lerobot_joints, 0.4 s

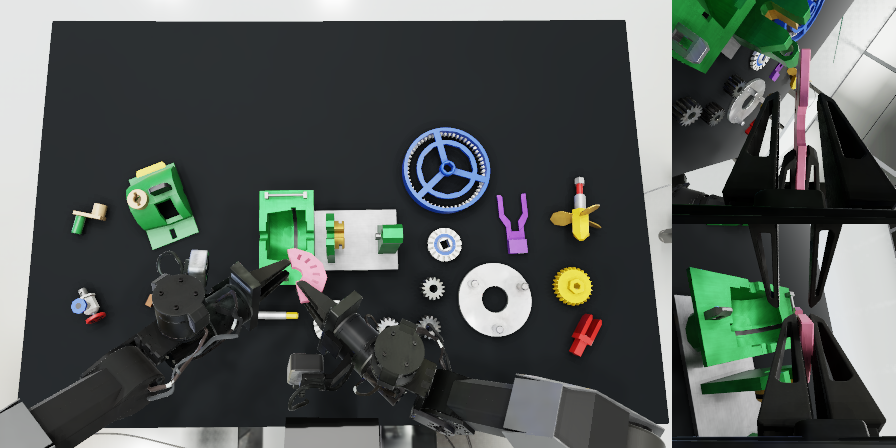R joints 64 97 -52 -47 -20 -76, 318 53 205, 64 71 -29, 57 -19 80, 6. L joints -41 78 -51 -14 -4 -88, 345 84 188, 52 -68 -52, 57 -18 80, 20. Camera 325 3 853, 14 0 -99, 0 -100 0
{"right_j1.pos": 64.5, "right_j2.pos": 97.3, "right_j3.pos": -51.6, "right_j4.pos": -47.0, "right_j5.pos": -20.1, "right_j6.pos": -76.1, "right_grip.pos": 6, "left_j1.pos": -40.5, "left_j2.pos": 78.0, "left_j3.pos": -50.8, "left_j4.pos": -14.5, "left_j5.pos": -4.4, "left_j6.pos": -88.2, "left_grip.pos": 22}

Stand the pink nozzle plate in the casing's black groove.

{"right_j1.pos": 64.5, "right_j2.pos": 97.3, "right_j3.pos": -51.6, "right_j4.pos": -47.0, "right_j5.pos": -20.1, "right_j6.pos": -76.1, "right_grip.pos": 0, "left_j1.pos": -40.7, "left_j2.pos": 80.0, "left_j3.pos": -51.3, "left_j4.pos": -16.7, "left_j5.pos": -4.8, "left_j6.pos": -88.6, "left_grip.pos": 21}
